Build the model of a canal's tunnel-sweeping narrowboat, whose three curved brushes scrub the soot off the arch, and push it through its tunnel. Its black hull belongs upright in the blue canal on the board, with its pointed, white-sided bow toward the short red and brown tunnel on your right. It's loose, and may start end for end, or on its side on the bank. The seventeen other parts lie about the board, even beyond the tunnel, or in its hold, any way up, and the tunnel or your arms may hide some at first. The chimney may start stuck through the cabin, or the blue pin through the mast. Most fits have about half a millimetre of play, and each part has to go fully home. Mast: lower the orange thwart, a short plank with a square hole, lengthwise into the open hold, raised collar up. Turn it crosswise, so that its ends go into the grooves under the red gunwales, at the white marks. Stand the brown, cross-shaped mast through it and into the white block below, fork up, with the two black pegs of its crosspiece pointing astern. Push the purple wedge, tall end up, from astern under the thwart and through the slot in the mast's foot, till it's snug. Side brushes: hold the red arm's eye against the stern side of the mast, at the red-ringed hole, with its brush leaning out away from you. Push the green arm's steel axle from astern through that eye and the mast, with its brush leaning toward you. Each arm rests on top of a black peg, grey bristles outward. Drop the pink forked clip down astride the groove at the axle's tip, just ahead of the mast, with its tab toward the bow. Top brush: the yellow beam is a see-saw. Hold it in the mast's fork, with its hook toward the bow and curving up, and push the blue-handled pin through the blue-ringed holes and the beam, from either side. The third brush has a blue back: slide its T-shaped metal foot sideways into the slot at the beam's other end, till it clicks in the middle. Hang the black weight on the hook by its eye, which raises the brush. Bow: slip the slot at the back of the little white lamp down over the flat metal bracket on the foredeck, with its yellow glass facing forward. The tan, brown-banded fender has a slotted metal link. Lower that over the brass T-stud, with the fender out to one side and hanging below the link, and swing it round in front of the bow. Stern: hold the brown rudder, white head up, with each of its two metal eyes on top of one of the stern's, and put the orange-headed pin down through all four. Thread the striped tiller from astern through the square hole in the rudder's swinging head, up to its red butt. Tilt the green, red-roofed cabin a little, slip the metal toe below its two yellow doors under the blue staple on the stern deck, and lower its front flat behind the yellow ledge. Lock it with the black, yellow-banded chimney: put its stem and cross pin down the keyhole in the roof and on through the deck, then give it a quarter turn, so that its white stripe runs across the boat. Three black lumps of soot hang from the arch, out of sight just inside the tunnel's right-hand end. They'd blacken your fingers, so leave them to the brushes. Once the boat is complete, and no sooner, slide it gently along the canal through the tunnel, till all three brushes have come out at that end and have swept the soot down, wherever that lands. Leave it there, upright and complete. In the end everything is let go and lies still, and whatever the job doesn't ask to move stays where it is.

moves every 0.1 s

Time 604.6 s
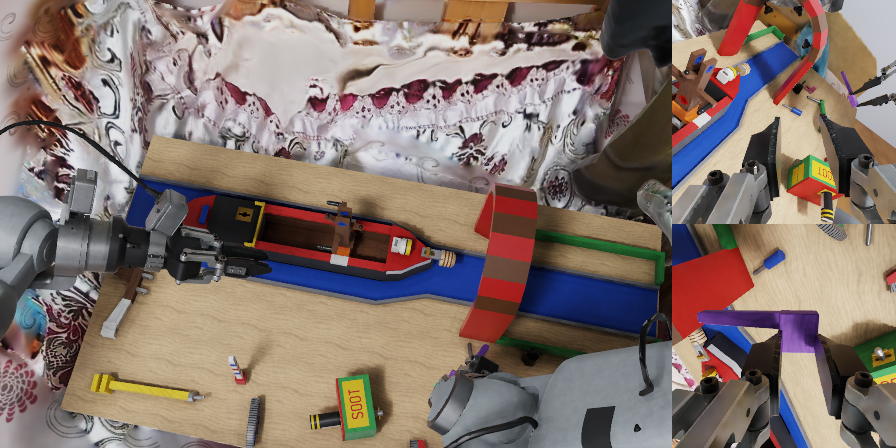C566 R542754308499593537448531421023e593610273 L485737340593537498523439424025e385685257

R480488519506502501490e500509512 L522503487494504497500
R475488519506503501490 L527503485492504495500
R470484524508502501490 L534504482491506495500
R479489517506501501490e497510513 L522504486494504497500
